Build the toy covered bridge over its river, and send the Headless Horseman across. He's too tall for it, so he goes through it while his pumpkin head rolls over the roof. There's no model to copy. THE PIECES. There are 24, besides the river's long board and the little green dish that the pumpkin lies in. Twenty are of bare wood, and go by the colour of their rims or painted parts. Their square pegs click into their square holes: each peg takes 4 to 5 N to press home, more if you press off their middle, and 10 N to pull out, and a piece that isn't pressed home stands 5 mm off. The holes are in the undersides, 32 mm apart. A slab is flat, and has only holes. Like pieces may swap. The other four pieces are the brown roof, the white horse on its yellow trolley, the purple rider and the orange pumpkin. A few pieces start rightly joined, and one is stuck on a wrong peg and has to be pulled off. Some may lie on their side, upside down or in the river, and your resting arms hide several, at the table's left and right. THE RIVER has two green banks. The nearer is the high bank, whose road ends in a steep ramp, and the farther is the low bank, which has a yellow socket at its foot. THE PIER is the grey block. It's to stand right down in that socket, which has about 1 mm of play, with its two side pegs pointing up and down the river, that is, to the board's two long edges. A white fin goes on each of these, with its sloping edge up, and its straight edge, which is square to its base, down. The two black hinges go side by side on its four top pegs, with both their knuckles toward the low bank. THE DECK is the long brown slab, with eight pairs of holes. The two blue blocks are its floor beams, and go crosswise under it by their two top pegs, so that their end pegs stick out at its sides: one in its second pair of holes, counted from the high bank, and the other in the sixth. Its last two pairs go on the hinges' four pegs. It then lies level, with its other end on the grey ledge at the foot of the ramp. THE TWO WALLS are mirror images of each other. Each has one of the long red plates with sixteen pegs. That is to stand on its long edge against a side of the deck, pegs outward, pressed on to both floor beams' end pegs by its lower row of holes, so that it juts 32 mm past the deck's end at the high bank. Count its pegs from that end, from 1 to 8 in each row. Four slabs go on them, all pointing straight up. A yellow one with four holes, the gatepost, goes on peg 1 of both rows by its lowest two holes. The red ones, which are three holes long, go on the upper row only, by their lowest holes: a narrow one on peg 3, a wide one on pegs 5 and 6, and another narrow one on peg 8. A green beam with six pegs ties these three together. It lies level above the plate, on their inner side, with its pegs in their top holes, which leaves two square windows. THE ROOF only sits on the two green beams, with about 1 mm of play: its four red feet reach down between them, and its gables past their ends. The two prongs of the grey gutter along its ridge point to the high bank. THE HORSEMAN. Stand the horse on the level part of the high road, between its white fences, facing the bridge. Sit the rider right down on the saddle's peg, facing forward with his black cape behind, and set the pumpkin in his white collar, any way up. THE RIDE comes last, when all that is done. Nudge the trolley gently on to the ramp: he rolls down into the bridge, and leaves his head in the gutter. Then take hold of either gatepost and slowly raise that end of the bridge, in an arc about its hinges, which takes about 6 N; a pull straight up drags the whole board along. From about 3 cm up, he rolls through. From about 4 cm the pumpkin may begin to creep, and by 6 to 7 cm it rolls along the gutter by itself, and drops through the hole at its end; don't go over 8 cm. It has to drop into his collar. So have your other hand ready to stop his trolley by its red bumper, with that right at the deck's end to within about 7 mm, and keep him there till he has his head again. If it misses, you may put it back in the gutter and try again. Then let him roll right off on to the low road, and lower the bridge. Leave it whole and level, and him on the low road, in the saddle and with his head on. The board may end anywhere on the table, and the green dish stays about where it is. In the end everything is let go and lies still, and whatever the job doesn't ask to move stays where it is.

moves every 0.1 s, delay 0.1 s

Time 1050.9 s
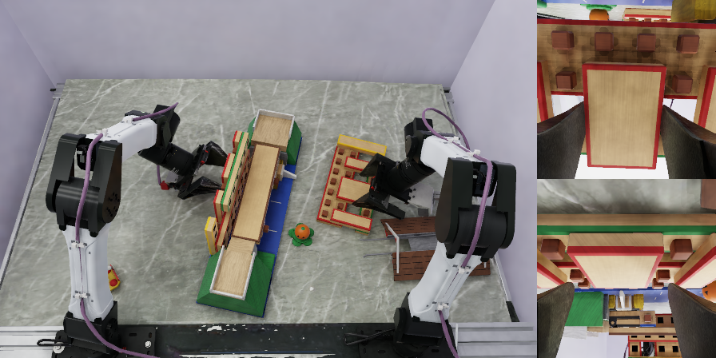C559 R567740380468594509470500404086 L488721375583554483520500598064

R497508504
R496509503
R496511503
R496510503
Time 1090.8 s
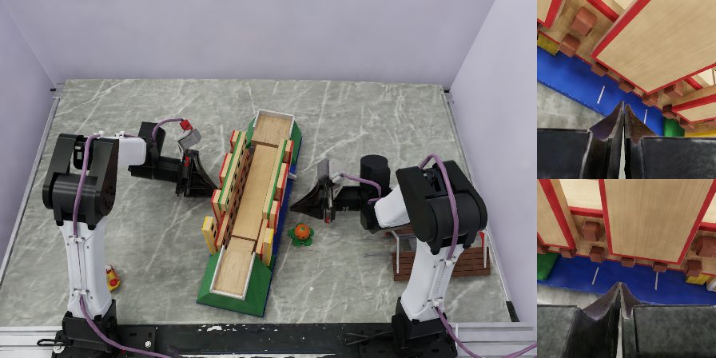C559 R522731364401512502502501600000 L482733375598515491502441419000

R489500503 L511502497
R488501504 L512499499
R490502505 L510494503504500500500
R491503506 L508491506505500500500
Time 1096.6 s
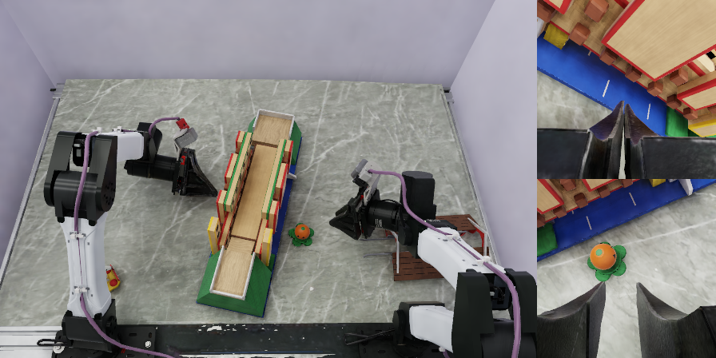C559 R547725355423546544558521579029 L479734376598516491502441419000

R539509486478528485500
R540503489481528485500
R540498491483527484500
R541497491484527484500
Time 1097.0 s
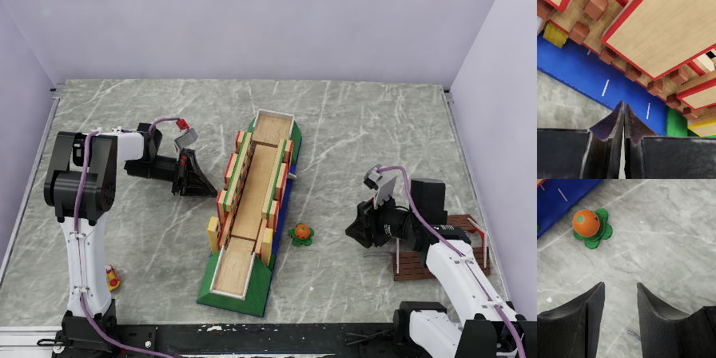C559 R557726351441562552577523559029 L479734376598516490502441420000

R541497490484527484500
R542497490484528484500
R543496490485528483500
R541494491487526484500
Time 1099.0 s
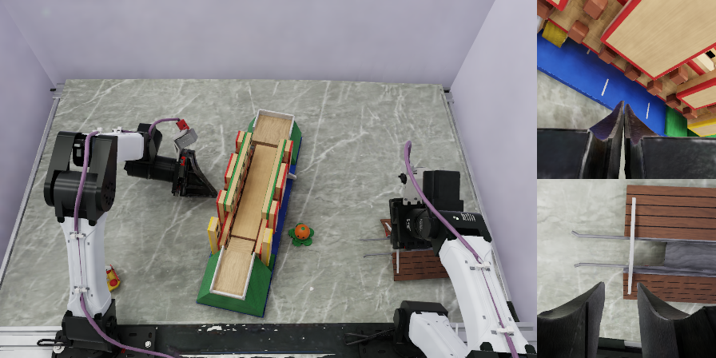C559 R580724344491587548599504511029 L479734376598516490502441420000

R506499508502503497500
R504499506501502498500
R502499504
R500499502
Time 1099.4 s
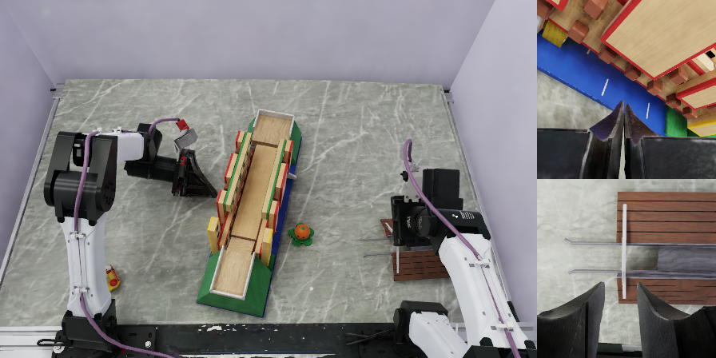C559 R581724346495587549600501508029 L479734376598516490502441420000

R499498501
R499498501
R499498501
R499498501
R499498501
R499498501
R499498501
R499498500
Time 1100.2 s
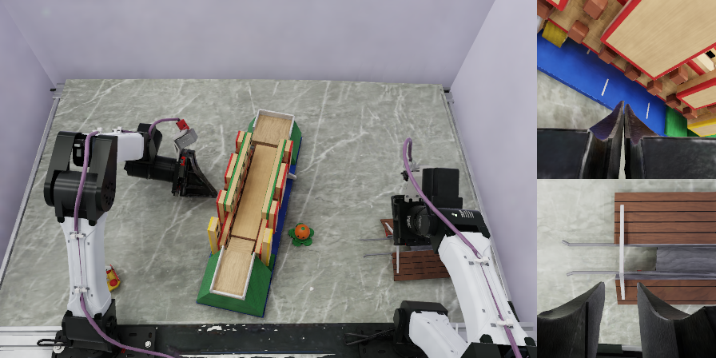C559 R582724347496587549600501507029 L479734376598516490502441420000

hold
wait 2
R499506501
R499511503
R499515504
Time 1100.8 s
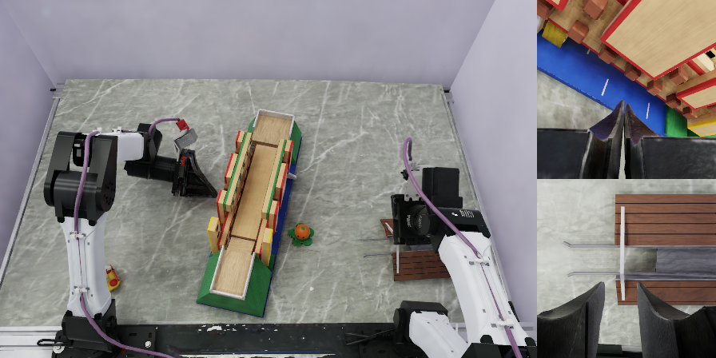C559 R581724347495586550600501508029 L479734376598516490502441420000

R500519504
R500521501
R500518499
R500517499
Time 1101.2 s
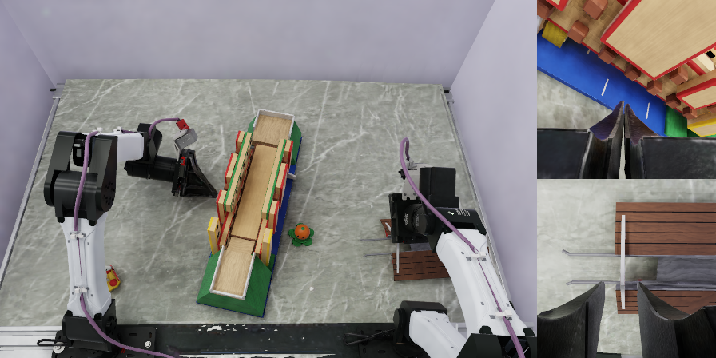C559 R581727349495586551600501508029 L479734376598516490502441420000

R500517499
R499519498
R499520498
R500516498
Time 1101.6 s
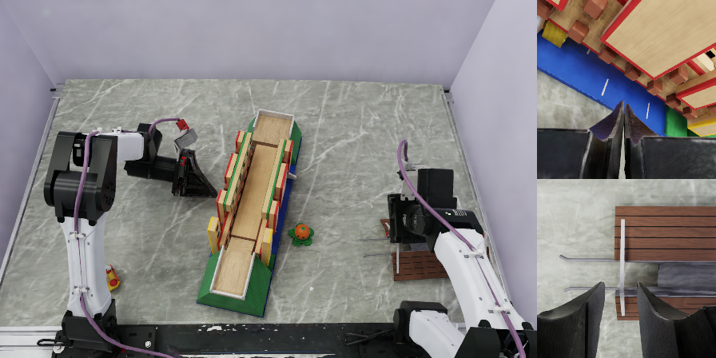C559 R581729350495586551600501508029 L479734376598516490502441420000

R500513497
R501511496
R501511495
R501511494
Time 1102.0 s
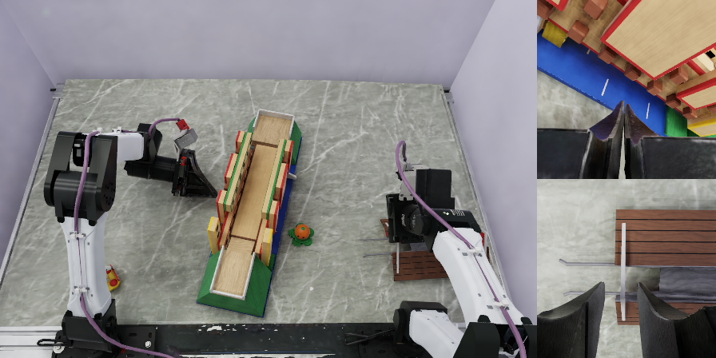C559 R581729351495586551600501508029 L479734376598516490502441420000

R501511494
R501510494
R501506497
R501503499
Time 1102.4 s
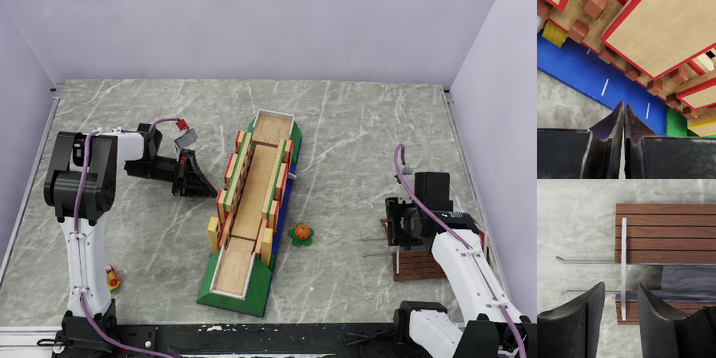C559 R581732349495587549600501508029 L479734376598516490502441420000

hold
hold
hold
R500500499500499500470
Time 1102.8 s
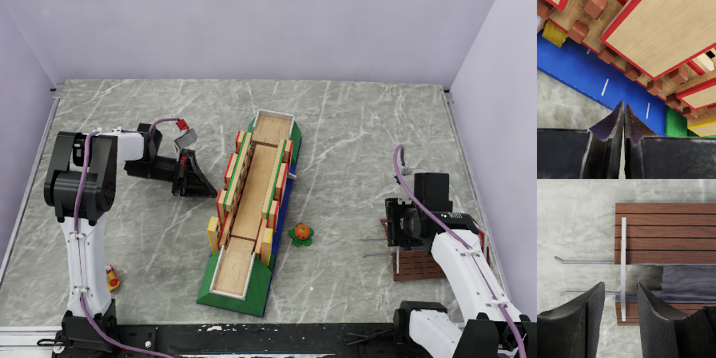C559 R581732349495587550600501508029 L479734376598516490502441420000

R500500499500499500470
R500500499500499500482
hold
hold
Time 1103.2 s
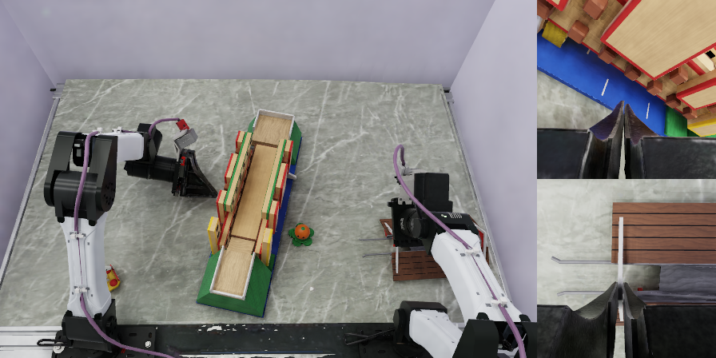C559 R581732349495587550600501508004 L479734376598516490502441420000

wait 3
R499495499
R499490499
R499484499
R499478500
R499474502
R500472505
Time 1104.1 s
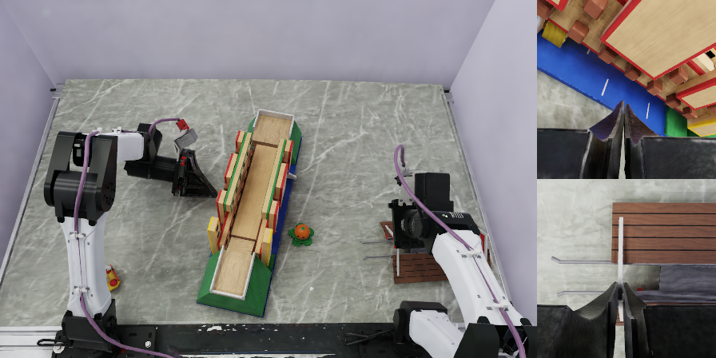C559 R581730348495588548600501508004 L479734376598516490502441420000

R500477505
R500483504
R500487504
R500488505
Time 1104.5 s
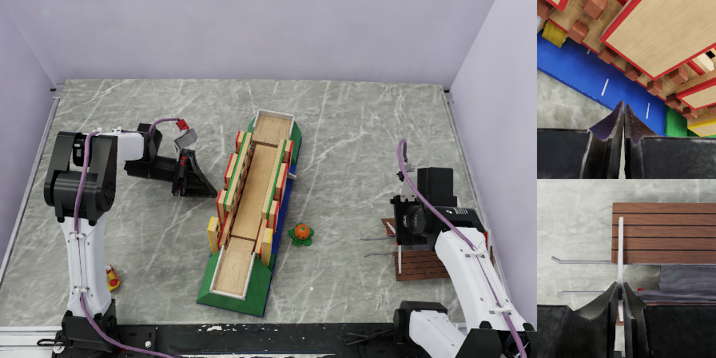C559 R581728347495588547600501508004 L479734376598516490502441420000

R500487507
R500488507
R500492505
R500497502
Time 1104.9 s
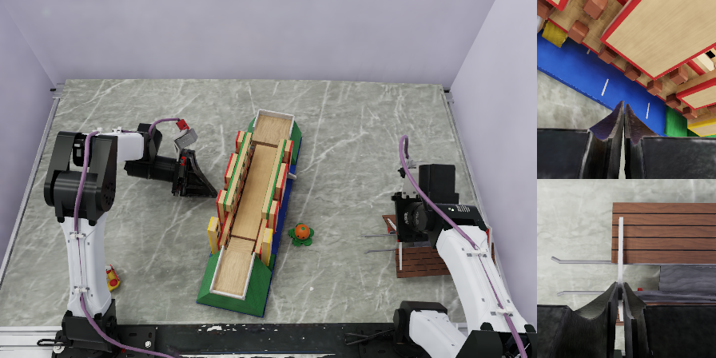C559 R581724349495587550600501508004 L479734376598516490502441420000

hold
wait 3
R497490494497499500496
R495479488494498500496
R489460487494496500496
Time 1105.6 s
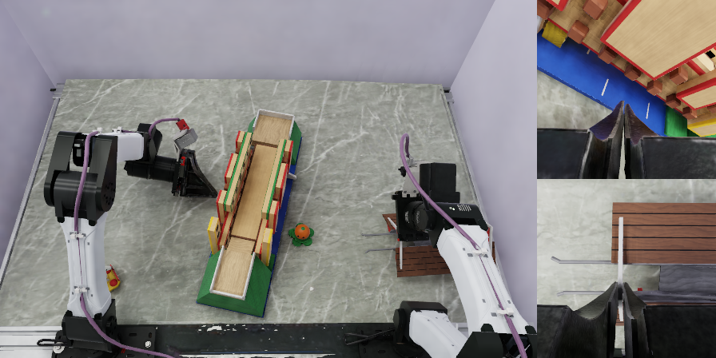C559 R581722348495587548600501508004 L479734376598516490502441420000

R484449488494493500496
R477444488494491500496
R475445488493490500496
R472448487492489499496
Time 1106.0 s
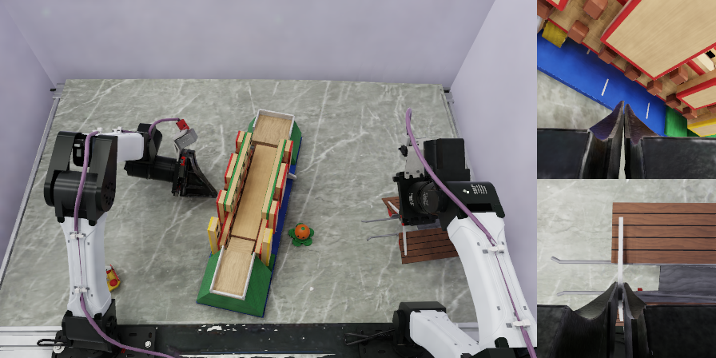C559 R575701350490586550598501519004 L479734376598516490502441420000

R471449487492489499496
R466451489493487499496
R463453491494485498496
R456461494496482498496
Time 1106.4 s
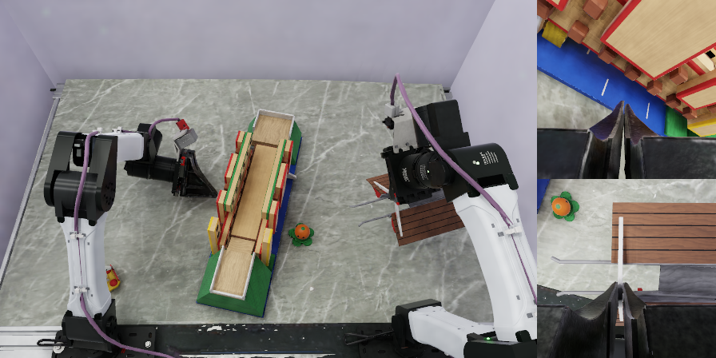C559 R563681350481586548593502535004 L479734376598516490502441420000

R450468496497479498496
R452482497497480498496
R455492498497481498496
R463499499498485498496
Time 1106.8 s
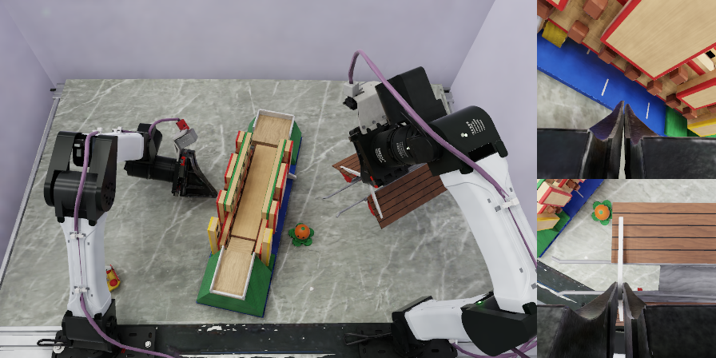C559 R546670350470585542583501556004 L479734376598516490502441420000

R462502499499484498496
R458502500500482499496
R460502501500483499496
R457504502501482500496
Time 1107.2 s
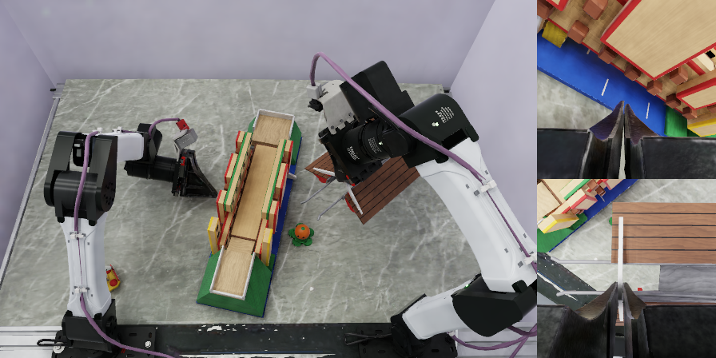C559 R534670349464586536572501570004 L479734376598516490502441420000

R455506503501481501496
R457506503502482501496
R453507505503481502496
R451509505503480502496
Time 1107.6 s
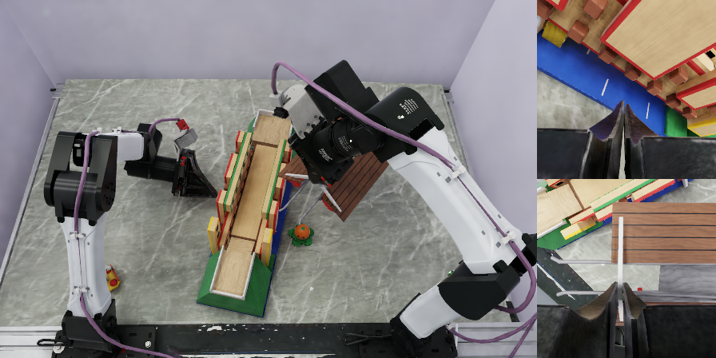C559 R523672349460587528559501581004 L479734376598516490502441420000

R454510505503481503496
R452513504503480503496
R451515503503480503496
R453514502503481503496
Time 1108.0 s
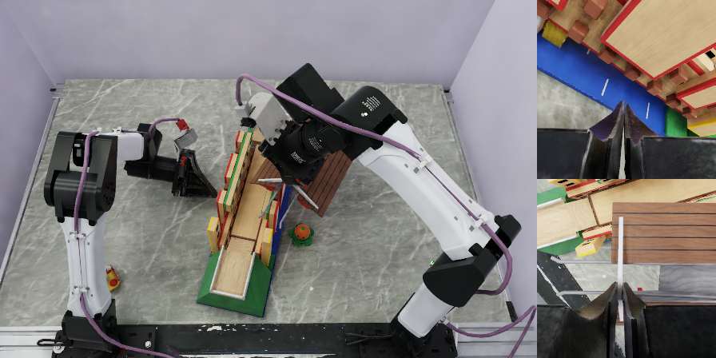C559 R512677349455587521543501590004 L479734376598516490502441420000

R453513503503482503496
R457511503503484504496
R461508504503486504496
R465507503503487504496
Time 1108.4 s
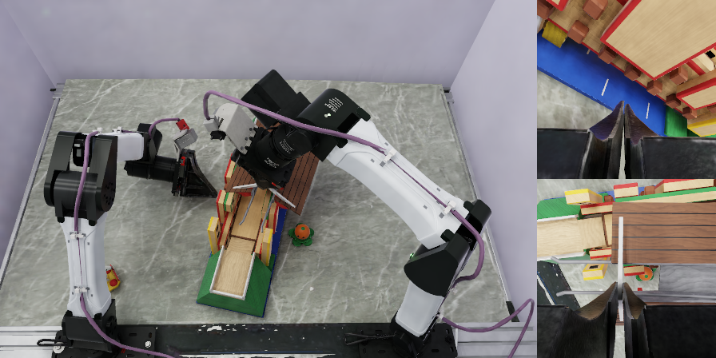C559 R501681349452587514529500596004 L479734376598516490502441420000

R473504502502490504496
R480507500501493503496
R487509498500496502496
R489511498500497501496
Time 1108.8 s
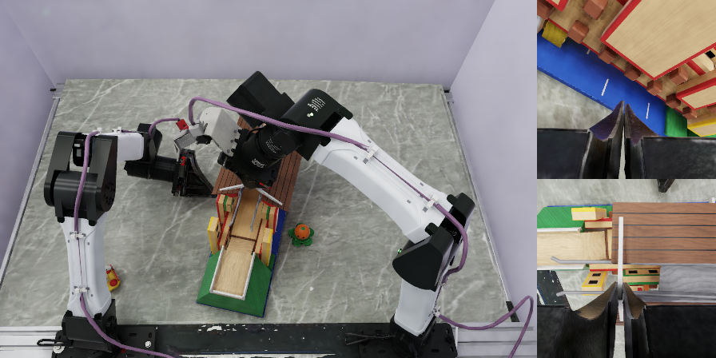C559 R496682350450586512523500597004 L479734376598516490502441420000

R490514497
R492517496
R492517496
R493516496499498500496
